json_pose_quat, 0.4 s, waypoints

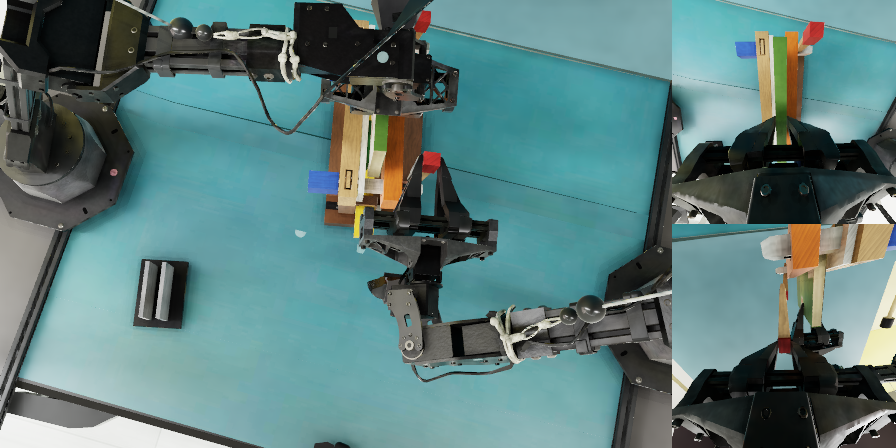R 55 -62 253, 98 19 -3, -18 98 11, 18. L 139 13 222, 25 6 -97, 19 -98 -1, 15. Camera -206 -21 979, 23 6 -97, 26 -97 0
{"right": {"position": [0.055, -0.062, 0.253], "rotation": [0.690, -0.028, 0.716, 0.105], "gripper": 0.018}, "left": {"position": [0.139, 0.013, 0.222], "rotation": [0.019, -0.987, -0.092, -0.129], "gripper": 0.015}}

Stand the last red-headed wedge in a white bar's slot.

{"right": {"position": [0.057, -0.059, 0.244], "rotation": [0.694, -0.024, 0.711, 0.109], "gripper": 0.000}, "left": {"rotation": [0.019, -0.987, -0.091, -0.129], "gripper": 0.000}}
